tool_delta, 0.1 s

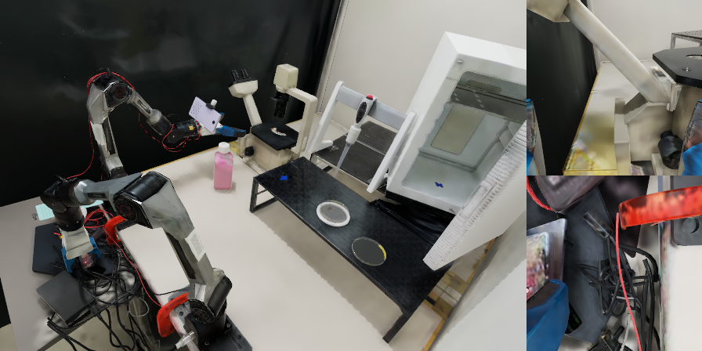R -439 798 559, -16 97 20, 79 0 62, 43. L -51 613 1151, 72 10 69, 68 9 -73, 139. Camera 855, 7 60 79, 99 -12 0

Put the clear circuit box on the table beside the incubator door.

R501505499500497501501
